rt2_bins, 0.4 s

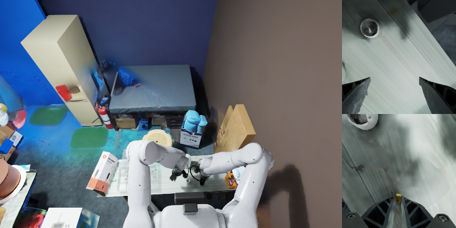R 308 -163 26, 0 0 -100, 91 -41 0, 5. L 321 22 86, 0 0 -100, -77 64 0, 59. Camera -84 77 1257, 63 -2 -78, -4 -100 0

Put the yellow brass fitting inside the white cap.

0 128 146 128 129 129 100 255 131 143 140 128 128 128 71
